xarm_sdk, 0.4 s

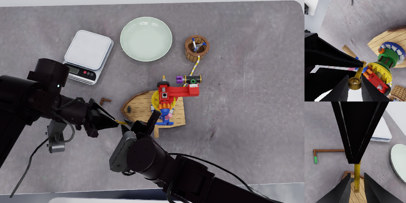R 271 80 188, 66 53 -53, 75 -49 45, 16. L 273 110 213, -9 -75 -66, 66 45 -60, 15. Camera 148 13 748, 32 0 -95, 0 -100 0
right.set_servo_cartesian([270.6, 80.1, 188.4, 139.6, -46.1, 88.4])
right.set_gripper_position(155)
left.set_servo_cartesian([272.6, 110.4, 212.7, -137.7, 26.8, 146.6])
left.set_gripper_position(141)

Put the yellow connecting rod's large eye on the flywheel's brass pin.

right.set_servo_cartesian([242.9, 57.5, 206.1, 143.5, -46.8, 82.6])
right.set_gripper_position(249)
left.set_servo_cartesian([272.8, 110.3, 212.7, -137.7, 26.8, 146.6])
left.set_gripper_position(0)
